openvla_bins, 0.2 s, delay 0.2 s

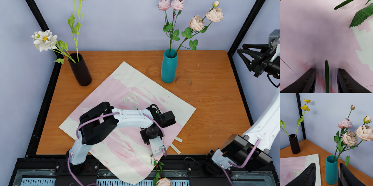R 346 -145 633, -67 -57 48, 74 -57 35, 26. L 61 242 962, 4 60 80, -94 30 -19, 25. Camera 959, -2 -53 -85

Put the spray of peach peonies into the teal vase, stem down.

128 128 128 128 128 128 74 128 128 128 128 128 128 64
